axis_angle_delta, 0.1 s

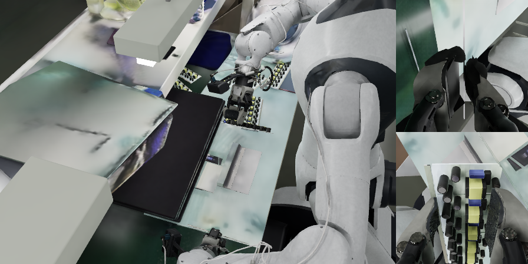R 270 4 180, 0 66 -75, 71 -53 -46, 43. L 220 345 68, 0 -81 -58, 0 -58 81, 1. Camera 90 878 1044, 23 -66 -72, -94 -33 0

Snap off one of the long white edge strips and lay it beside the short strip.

right position: 0.1 0.0 0.0; rotation: 0.04 0.66 -0.75 9.6; gripper: 0.0
left position: -0.4 1.8 -1.6; rotation: 0.91 0.31 0.28 1.6; gripper: 0.0
